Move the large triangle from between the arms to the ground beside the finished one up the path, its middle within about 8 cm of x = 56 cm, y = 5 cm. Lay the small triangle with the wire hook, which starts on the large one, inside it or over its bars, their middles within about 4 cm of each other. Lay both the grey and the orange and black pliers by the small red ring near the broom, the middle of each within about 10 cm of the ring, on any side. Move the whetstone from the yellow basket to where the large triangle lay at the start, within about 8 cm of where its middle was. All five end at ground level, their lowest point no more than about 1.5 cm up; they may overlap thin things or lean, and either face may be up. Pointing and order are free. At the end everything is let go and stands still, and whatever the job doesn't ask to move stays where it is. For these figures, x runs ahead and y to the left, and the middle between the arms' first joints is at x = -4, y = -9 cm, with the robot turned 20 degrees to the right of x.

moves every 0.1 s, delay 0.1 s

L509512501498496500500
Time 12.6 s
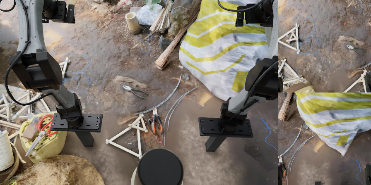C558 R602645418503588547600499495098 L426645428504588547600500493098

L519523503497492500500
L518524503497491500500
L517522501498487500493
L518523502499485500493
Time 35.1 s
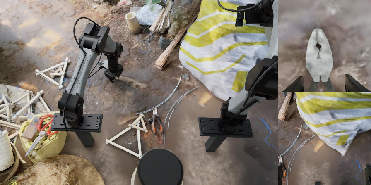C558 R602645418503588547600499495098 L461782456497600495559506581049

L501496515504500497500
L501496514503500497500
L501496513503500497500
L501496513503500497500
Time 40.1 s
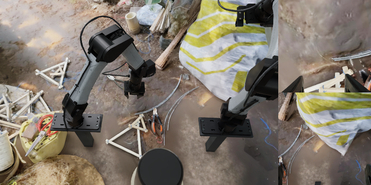C558 R602645418503588547600499495098 L490756407485599496599515500049

L513500474503513502500
L508502478503511503500
L504505481503510503500
L501506483502508503500
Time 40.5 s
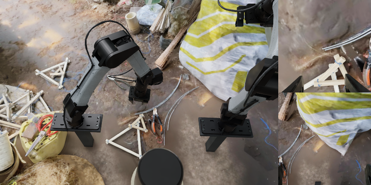C558 R602645418503588547600499495098 L496757400486599500598514487049

L497508483502507504500
L494507486501505505500
L493506487501504505500
L494506489501503504500
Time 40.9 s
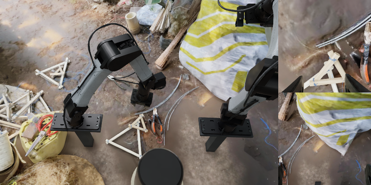C558 R602645418503588547600499495098 L498758396486599501597514481049

L495506488501503504500
L496506488501503504500
L496506488502502503500
L496504491502501503500
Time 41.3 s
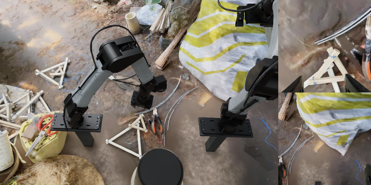C558 R602645418503588547600499495098 L498759394485599501596515478049

L495503494502500503500
L493502495502500503500
L493502495502500503500
L493502495501500503500
L493502495501500503500
L493502495501500503500
L493502495501500503500
L493502495501500503500
L493502496501500503500
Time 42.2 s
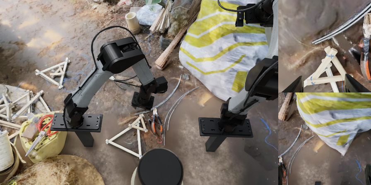C558 R602645418503588547600499495098 L499760393485599502596515478049

L494501497
L496501498
L497500499
L497500499
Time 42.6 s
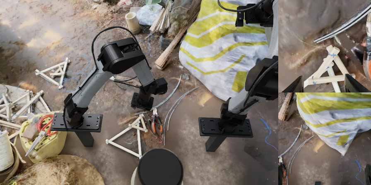C558 R602645418503588547600499495098 L498760392483599503596517478049

L497500499
L497500499
L497500499
L498500499
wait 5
L504515500
L507528500
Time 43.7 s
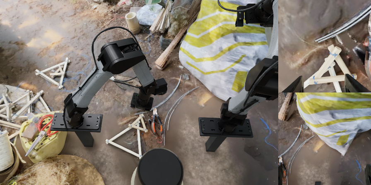C558 R602645418503588547600499495098 L498761392483598503596518478049

L507527500
L509523502501501499500
L513520504502501497500
L513519505501501497500
